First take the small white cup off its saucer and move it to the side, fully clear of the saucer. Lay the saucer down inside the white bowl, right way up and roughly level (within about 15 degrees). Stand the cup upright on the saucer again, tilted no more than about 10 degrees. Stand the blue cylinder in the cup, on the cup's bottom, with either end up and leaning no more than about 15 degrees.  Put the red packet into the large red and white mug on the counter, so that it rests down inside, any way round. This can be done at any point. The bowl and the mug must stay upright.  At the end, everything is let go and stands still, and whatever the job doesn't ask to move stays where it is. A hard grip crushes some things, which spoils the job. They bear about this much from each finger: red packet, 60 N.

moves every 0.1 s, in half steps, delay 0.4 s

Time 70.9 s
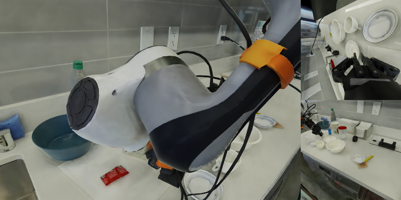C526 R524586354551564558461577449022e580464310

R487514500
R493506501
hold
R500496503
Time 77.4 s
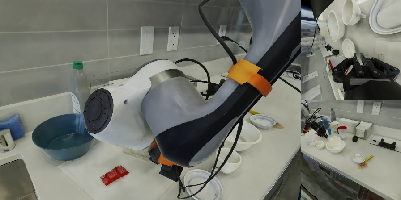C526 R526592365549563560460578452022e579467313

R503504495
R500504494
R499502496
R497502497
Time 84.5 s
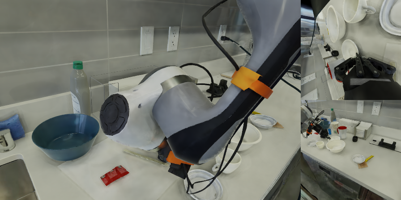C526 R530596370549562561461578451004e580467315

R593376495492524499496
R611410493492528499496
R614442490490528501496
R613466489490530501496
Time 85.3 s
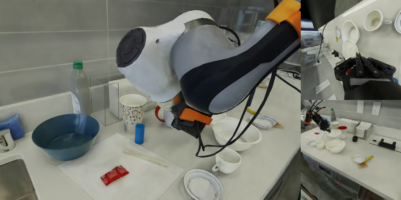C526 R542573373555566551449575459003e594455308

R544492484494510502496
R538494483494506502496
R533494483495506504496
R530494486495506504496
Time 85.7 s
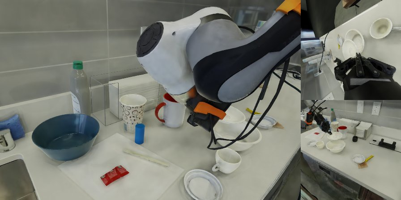C526 R554573374561567542444574464003e599452307

R530492486495506504496
R528492487495506504496
R527492485495506504496
R521488485497506503496
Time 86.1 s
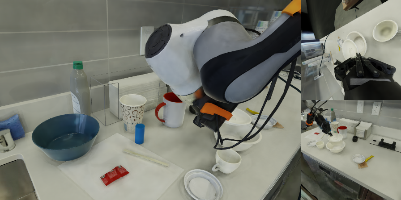C526 R559574374562567540443574464003e600452307

R516486484497504503496
R510486484498504504496
R508484485498504504496
R507484486498504504496
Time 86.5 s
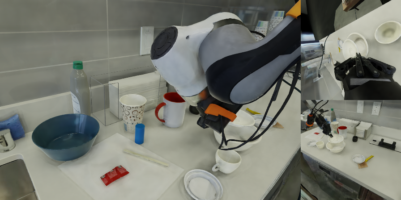C526 R562575374562568539442573464003e601451307

R507484486
R507486489
R505490491
R503494495
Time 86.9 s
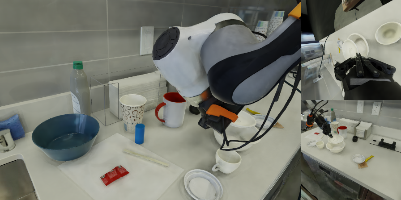C526 R562575374562568539442573465003e602451306

hold
hold
R497502500
R497502500
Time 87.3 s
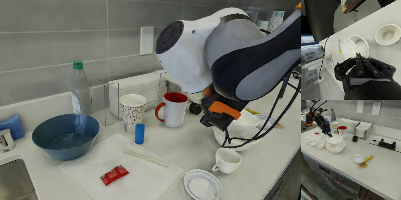C526 R563573372562569537440572466003e603450305

hold
hold
hold
hold
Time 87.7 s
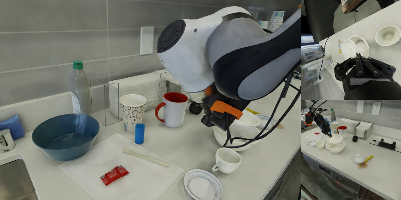C526 R563573372562569537440572465003e604449304

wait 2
R501522504
R504538505
R507544505
R508546506
R506540508
R506534510
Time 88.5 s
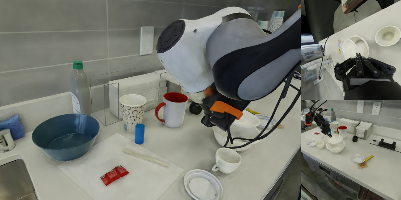C526 R563574372562570537440572464003e604450304

R503522513507500499496
R503518513508498501496
R502518514508498501496
R502520514508498501496
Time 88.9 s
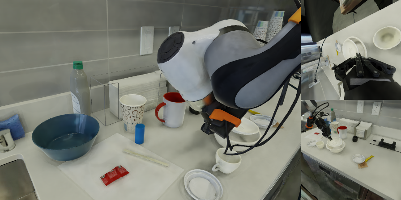C526 R564580371562570534440571462003e601451307

R503516513508500501496
R503512513508500501496
R502506512508500501496
R500502513510498499496
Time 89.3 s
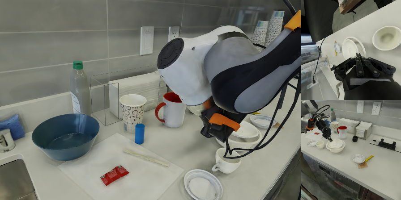C526 R565583371562571534440571462003e600452308

R500502513510498499496
R500502513510498499514
R501504507507500499509
R500504503503500500509
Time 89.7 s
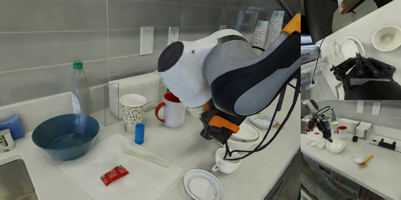C526 R565584371562571534440571462003e600452309

hold
hold
hold
hold
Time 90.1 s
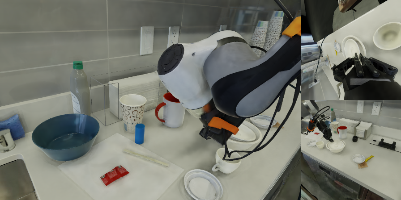C526 R565584373562569536440572464014e599453309

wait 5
R503504500493500514500
R503506500485500526500
R504504499478500536500
R510498497472500542500
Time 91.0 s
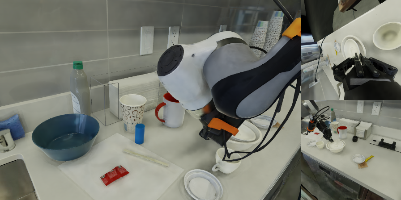C526 R565584373562569537441572464012e599453310

R513490494479500531500
R515484493486500517500
R509486489491498508500
R503490487494498505500
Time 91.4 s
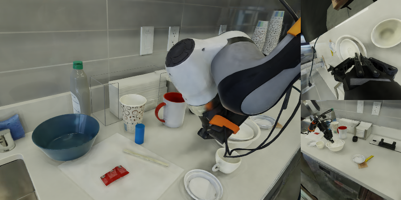C526 R563587374553578532432562461012e602452309

R499490490495498504500
R501490492494498502500
R500490494
R499490496
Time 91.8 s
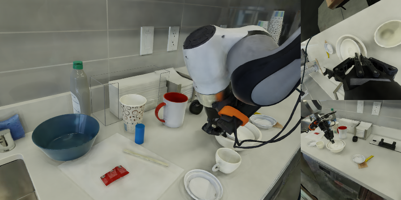C526 R565587374546584528427554458012e607449307

R500494497
R500496497
hold
hold
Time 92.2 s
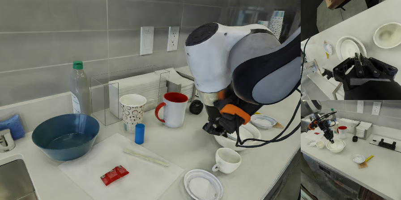C526 R565586373545586526426552456012e608449306

hold
hold
R498502501493500511500
R498504501487500524500
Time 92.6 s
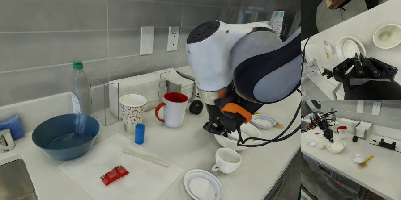C526 R565586373544586526426551456012e609448305

R498504501480500535500
R503502503478500539500
R504502502478500539500
R502502499479500541500
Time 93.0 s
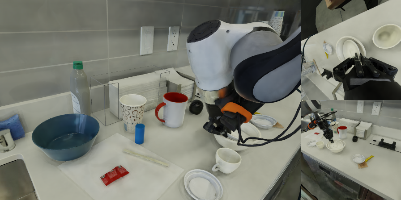C526 R565586372542587525425549455012e609448304

R500504497479500541500
R500506497479500541500
R507506502478498539511
R512508505480498538511
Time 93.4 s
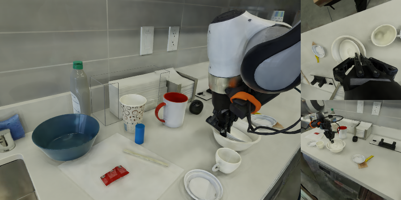C526 R564587373524596513417527451012e614447302

R512510505480498538509
R507510502480498538500
R506512500478498536500
R507514499478498536500
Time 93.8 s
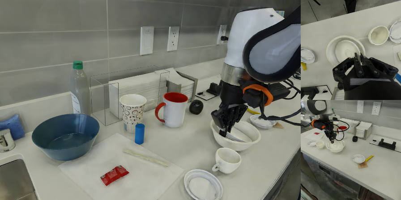C526 R563587372502600501414502449019e618446301

R507516499476498536500
R504518499473498536500
R501520502471498537500
R498522507471498537500
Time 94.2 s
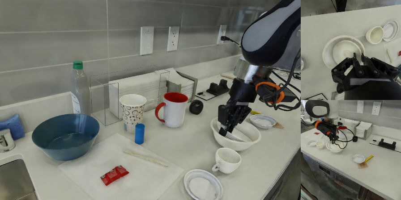C526 R563586372480597490416478450024e619446301

R495520509472498539500
R492520512472496539500
R490518513479496528500
R492516515486498514500
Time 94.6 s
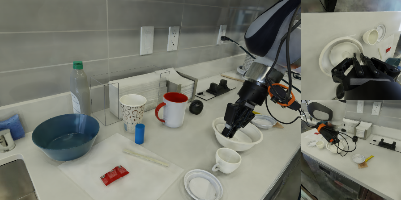C526 R565587371461590479423456454024e620446304

R492514515491498505500
R492512512493498501500
R493510511
R495510509
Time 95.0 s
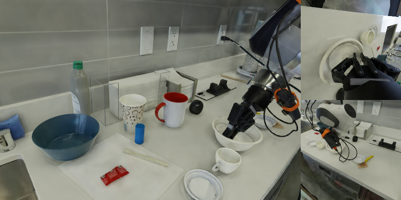C526 R565588370446578470433438459024e619448311

R496510508
R500508506
R500506503
R502506499
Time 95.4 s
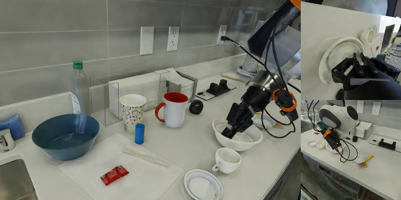C526 R564588371445577468434436460024e618449314

R502504496
R502504496
R503504495
R503504495
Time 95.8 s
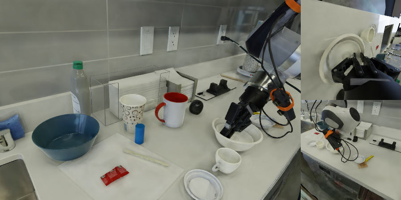C526 R563589373444576467435435461024e617450316

R503502495
R503502495
R505502496
R503502497
R507484499
R513466503
R511458501505502493500
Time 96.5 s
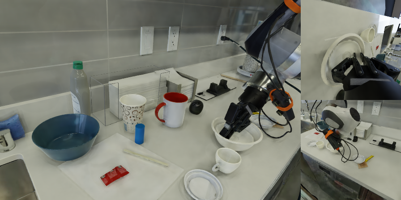C526 R563589372444576467435435461023e617450316

R507448502508502491500
R500446503516502482500
R495448497522502474500
R487450490527502467500
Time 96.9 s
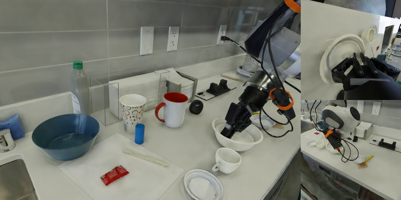C526 R564589372446577466434436461023e618450316

R483450483529502466500
R485452482530502464500
R490452482529504463500
R494456484527504467500
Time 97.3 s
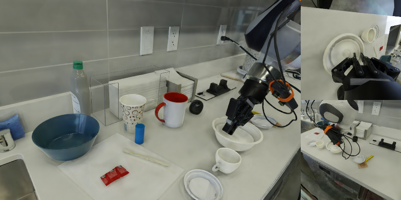C526 R565585374456585470427447457023e619448310

R496458485525504468500
R498466488521504475500
R499472490517504480500
R502478493511504491500
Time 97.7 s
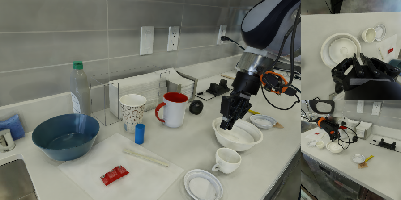C526 R563581373476596483418471450023e620445301

R505484493506504498500
R507486496
R507488496
R507486496
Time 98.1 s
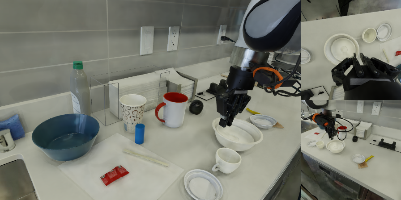C526 R561577372491599493415488448023e621445295

R507486496
R507488496
R507490496
R505494496
hold
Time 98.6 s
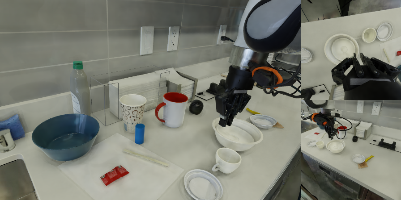C526 R561577372492599494415490449023e621444294

R497500497
R496502498
R496502501
R496502501
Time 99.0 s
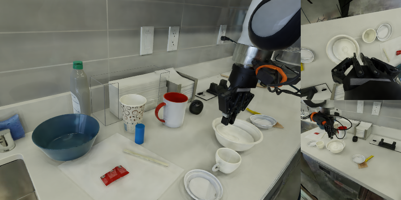C526 R562575371491599495414490449023e623444292

R497502503
R497502503
R497502503
R497502503
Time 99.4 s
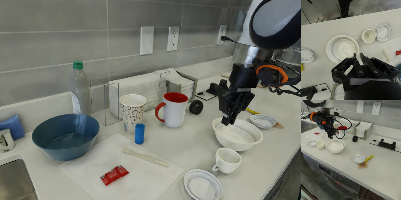C526 R562575371491599495414490449023e623444292

R496502501
R496490498499508498500
R495478497499516498500
R495470488499528496540
R495466478499538496540
R497468471499544493540
R499474467501548492540
R502484462501548492540
R509490458502548490534
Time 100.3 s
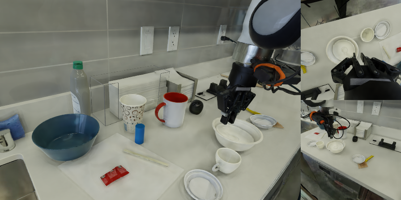C526 R562574371491599495410490458031e623444291

R514494457502550490525
R515494459502550490516
R516496463502550490507
R516496466502550490500
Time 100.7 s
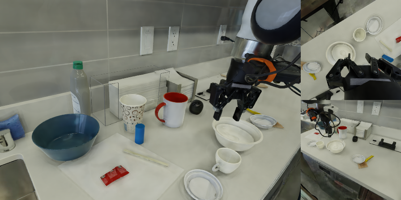C526 R558571367491600497402491482067e624444287

R517498467504550489500
R517500470504550489500
R516506463504550489500
R515512459502546490500
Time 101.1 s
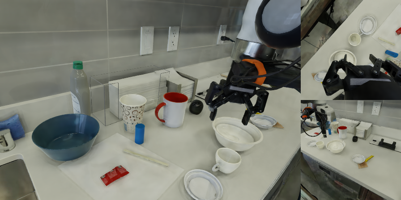C526 R557571361493600498400494507088e625444283

R517510467502534490500
R515514472502522493500
R515514477503514495500
R515516480505512496500
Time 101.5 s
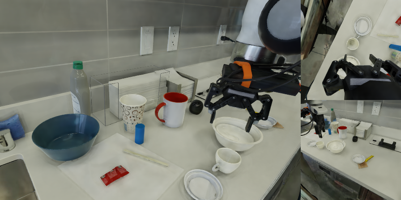C526 R556572356496600499406497533088e625444280

R511516483503508497500
R511514485504508499500
R507512486504506499500
R507512486504506499500
